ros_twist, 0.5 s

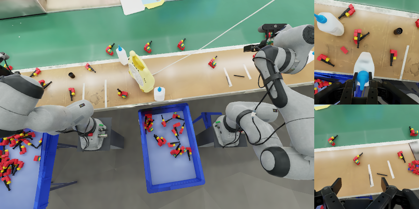R 347 -528 410, 48 1 -88, 0 -100 -1, 89. L 246 856 284, 3 -4 -100, 23 -97 4, 27. Camera -221 25 1179, 32 -1 -95, -3 -100 0

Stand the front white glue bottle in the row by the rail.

right_twist: {linear: {x: 0.000, y: 0.000, z: 0.000}, angular: {x: 0.00, y: 0.00, z: 0.00}}
right_gripper: {position: 0.089}
left_twist: {linear: {x: 0.105, y: -0.096, z: -0.009}, angular: {x: 0.01, y: 0.00, z: -0.06}}
left_gripper: {position: 0.000}
